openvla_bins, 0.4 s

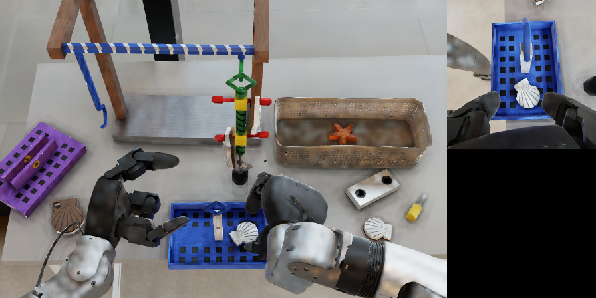R 40 111 708, -51 47 72, 3 -82 57, 46, tips -22 71 125, -22 126 118, -53 60 56. L -62 54 652, 98 -20 3, -20 -92 35, 69, tips 7 42 129, 7 122 134, 42 40 58. Camera 702, -2 -55 -83

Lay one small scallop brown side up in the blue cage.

124 127 132 129 130 124 115 128 128 128 128 128 128 128 128 128 128 128 128 128 128 128 203 128 128 128 128 128 128 128 128 128
